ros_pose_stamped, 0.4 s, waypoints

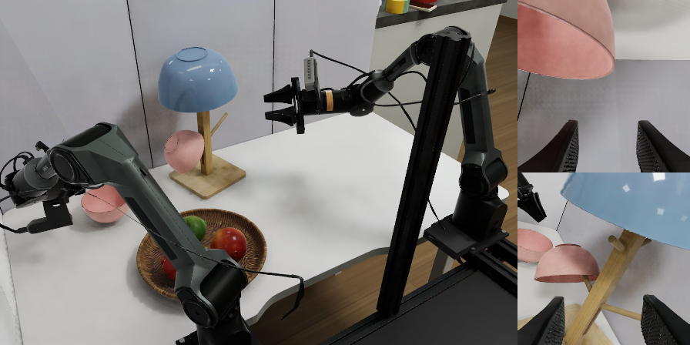R 431 -45 235, 48 88 -7, 81 -41 42, 47. L 530 428 106, 71 -43 -56, 41 90 -17, 35. Camera -439 485 733, 72 -41 -56, -50 -87 0
right_pose: {position: {x: 0.4314, y: -0.0455, z: 0.2355}, orientation: {x: -0.534, y: -0.499, z: -0.648, w: 0.214}}
right_gripper: {position: 0.0466}
left_pose: {position: {x: 0.5298, y: 0.4277, z: 0.1058}, orientation: {x: 0.146, y: 0.870, z: -0.174, w: 0.438}}
left_gripper: {position: 0.0349}

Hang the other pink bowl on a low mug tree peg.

right_pose: {position: {x: 0.3961, y: -0.1306, z: 0.3236}, orientation: {x: -0.557, y: -0.474, z: -0.657, w: 0.181}}
right_gripper: {position: 0.0695}
left_pose: {position: {x: 0.5297, y: 0.4281, z: 0.1043}, orientation: {x: 0.146, y: 0.871, z: -0.172, w: 0.436}}
left_gripper: {position: 0.0338}
